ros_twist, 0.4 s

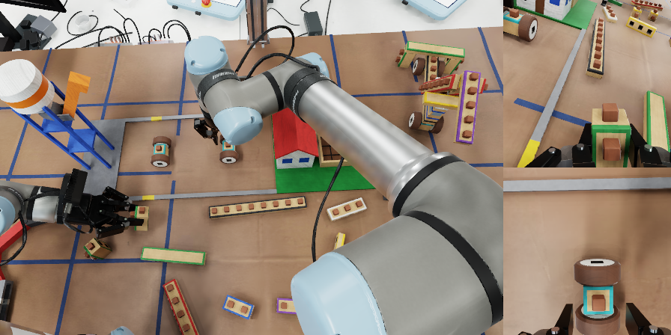R 612 86 75, 0 0 -100, 3 -100 0, 48. L 410 295 67, -1 -87 -49, -94 -15 29, 32. Camera 192 -19 828, 41 5 -91, 0 -100 -5

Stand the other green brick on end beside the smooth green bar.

right_twist: {linear: {x: 0.000, y: 0.000, z: 0.000}, angular: {x: 0.00, y: 0.00, z: 0.00}}
right_gripper: {position: 0.048}
left_twist: {linear: {x: -0.002, y: -0.054, z: 0.004}, angular: {x: -0.30, y: -0.22, z: -0.30}}
left_gripper: {position: 0.000}
